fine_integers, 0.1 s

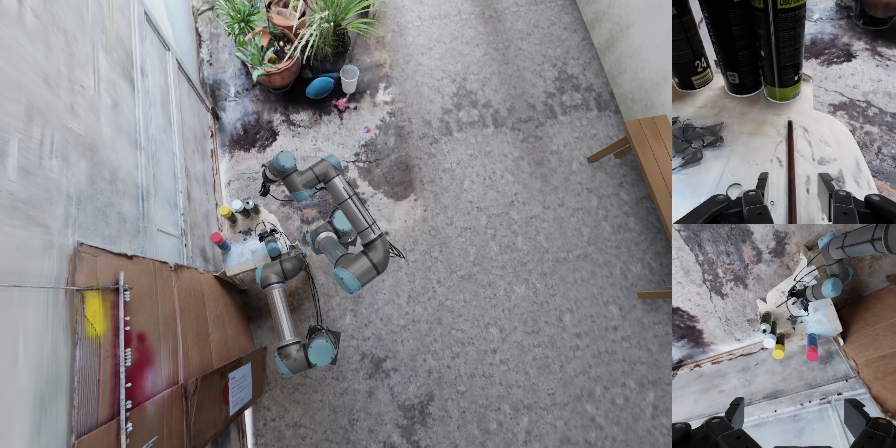R 379 -363 866, 46 4 -89, -2 100 3, 87. L 517 -294 35, 39 -48 -78, -77 -63 0, 47. Camera -24 74 2235, 4 -22 -97, -98 -18 0
37897,-36270,86558,-181,26659,522,8739,51714,-29428,3462,24645,-11692,8586,4725

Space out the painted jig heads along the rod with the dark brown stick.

37897,-36269,86558,-182,26659,523,8740,52049,-29892,2992,24646,-11667,8504,1743
